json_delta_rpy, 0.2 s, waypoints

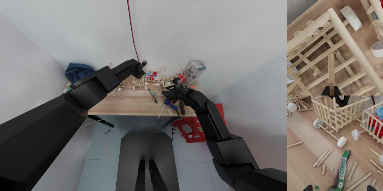R 495 -112 179, 61 61 -50, 71 -71 1, 46. L 691 65 83, 22 -10 -97, -63 -78 -7, 4. Base. Camera 218 27 608, 49 0 -87, -1 -100 0

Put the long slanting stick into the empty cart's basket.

{"right": {"position": {"x": 0.1, "y": -0.2, "z": -0.2}}, "left": {"position": {"x": -0.6, "y": 0.6, "z": -1.3}, "rotation": {"roll": 0.2, "pitch": 0.0, "yaw": -0.1}, "grip": 0.02}, "base": {"forward": -0.1, "left": 0.2, "turn_left": 0.0}}
